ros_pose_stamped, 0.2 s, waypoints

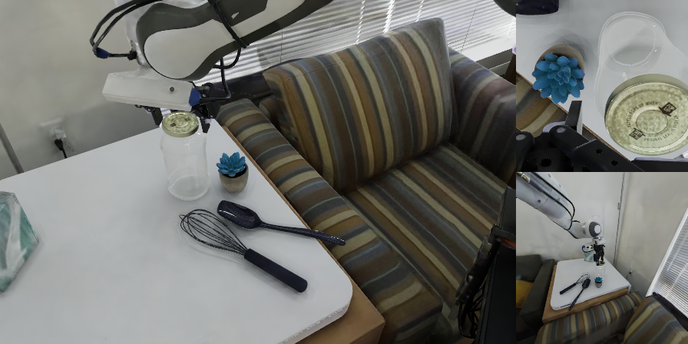R 776 -47 165, 1 -17 -99, 98 21 -2, 88. Camera 352 489 683, 33 -65 -69, -89 -45 0
pose: {position: {x: 0.7759, y: -0.0467, z: 0.1655}, orientation: {x: 0.627, y: 0.774, z: -0.061, w: 0.058}}
gripper: {position: 0.0878}

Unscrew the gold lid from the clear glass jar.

pose: {position: {x: 0.7833, y: -0.0456, z: 0.1650}, orientation: {x: 0.627, y: 0.775, z: -0.054, w: 0.066}}
gripper: {position: 0.0449}
